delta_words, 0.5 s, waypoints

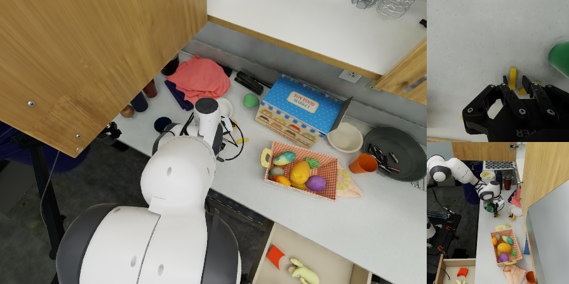R -16 839 334, 0 100 -1, -89 1 45, 38. Camera 1053, 0 92 40, 100 0 0

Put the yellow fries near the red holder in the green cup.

R right 2 down 8 away 2 tipaway 1 cw 1 tipleft 1 close 1
